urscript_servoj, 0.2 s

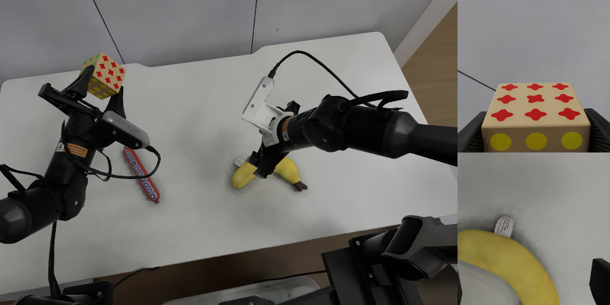R joints 37 83 -44 -2 29 -14, 256 -104 151, 32 28 -90, 79 -61 9, 81. L joints -17 85 -23 1 -59 57, 377 178 271, 94 -33 -1, -19 -52 -83, 55. Camera 13 10 711, 38 -7 -92, -18 -98 0
servoj([0.6544, 1.4413, -0.7670, -0.0405, 0.5012, -0.2407]) # right
rq_move(48) # right
servoj([-0.2968, 1.4813, -0.4093, 0.0223, -1.0300, 0.9956]) # left
rq_move(113) # left

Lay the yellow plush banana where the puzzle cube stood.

servoj([0.6290, 1.6264, -0.9096, -0.0591, 0.7441, -0.6480]) # right
rq_move(45) # right
servoj([-0.2696, 1.5016, -0.4227, -0.0363, -1.0477, 1.4990]) # left
rq_move(217) # left
